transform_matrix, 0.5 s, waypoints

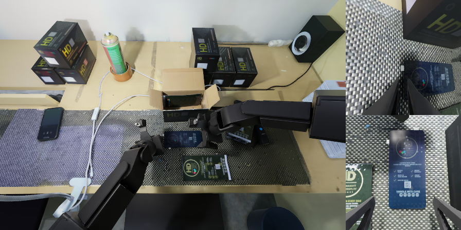R 435 -90 53, -1 47 -88, 100 0 -1, 86. L 432 62 34, 60 -37 -71, 0 -88 47, 13. Base. Camera 218 26 624, 48 -3 -88, -3 -100 2
right matrix: 0.003 1.000 -0.005 0.435 0.881 0.000 0.473 -0.090 0.473 -0.006 -0.881 0.053; gripper: 0.086
left matrix: 0.799 0.000 0.601 0.432 0.281 -0.884 -0.374 0.062 0.532 0.467 -0.706 0.034; gripper: 0.013
base: 0.000 0.000 0.000

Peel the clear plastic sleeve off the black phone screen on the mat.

right matrix: 0.009 1.000 0.003 0.445 0.880 -0.010 0.475 -0.082 0.475 -0.002 -0.880 0.031
left matrix: 0.800 -0.003 0.599 0.432 0.278 -0.884 -0.376 0.061 0.531 0.467 -0.707 0.033
